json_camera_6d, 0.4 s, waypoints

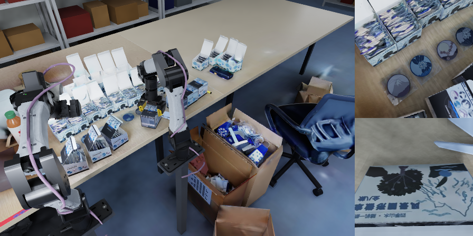R -126 -27 1211, -3 83 55, 96 18 -22, 73. L -423 -21 896, -9 9 99, 98 -16 10, 93. Camera 836, -1 -75 -66
{"right": {"position": [-0.126, -0.027, 1.211], "rotation": [0.283, -0.525, 0.803, 0.959, 0.182, -0.219], "gripper": 0.073}, "left": {"position": [-0.423, -0.021, 0.896], "rotation": [-0.165, -0.984, 0.073, 0.982, -0.158, 0.100], "gripper": 0.093}}

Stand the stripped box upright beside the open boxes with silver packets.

{"right": {"position": [-0.144, -0.031, 1.182], "rotation": [0.394, -0.504, 0.768, 0.918, 0.251, -0.306], "gripper": 0.070}, "left": {"position": [-0.425, -0.022, 0.893], "rotation": [-0.164, -0.984, 0.067, 0.981, -0.156, 0.112], "gripper": 0.094}}
